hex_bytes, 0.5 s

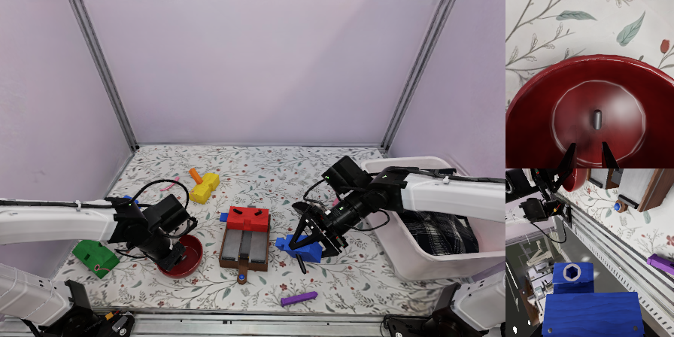R 103 477 288, -77 52 -36, 55 84 4, 60. L -220 614 347, 11 97 23, 84 3 -54, 23. Camera 649, 0 64 77, 100 1 0

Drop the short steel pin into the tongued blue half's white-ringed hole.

800800800800800800CB381180A8B680780B7FFC5A
